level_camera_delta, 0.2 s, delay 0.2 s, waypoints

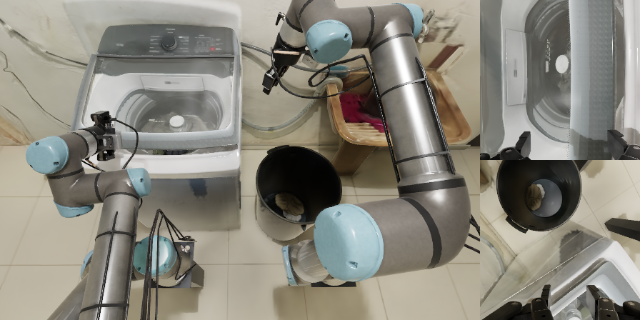R 99 553 575, -21 98 5, -56 -8 -83, 44. L -411 686 493, 1 70 71, -1 71 -70, 87. Camera 1681, 1 87 49, 100 -1 0

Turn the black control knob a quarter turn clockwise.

R500499500500500500499 L501448496485500501501
